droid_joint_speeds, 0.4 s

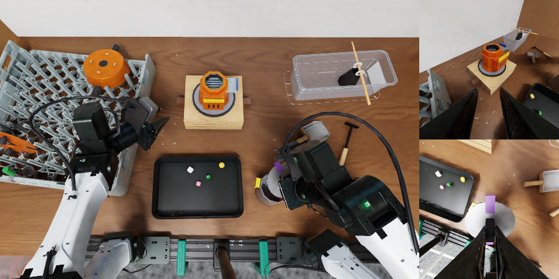R joints 32 55 53 -70 0 9, 168 -153 171, 28 16 -95, 37 -93 -5, 14. L joints 6 70 38 -3 46 27, 340 167 192, 65 -65 -40, -71 -70 -2, 34. Camera 64 35 789, 33 1 -94, 1 -100 0

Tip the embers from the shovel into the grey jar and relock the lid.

[0.02, 0.19, 0.02, -0.02, 0.00, 0.02, 1.00, 0.34, 0.08, 0.03, -0.11, 0.24, 0.22, 0.61]
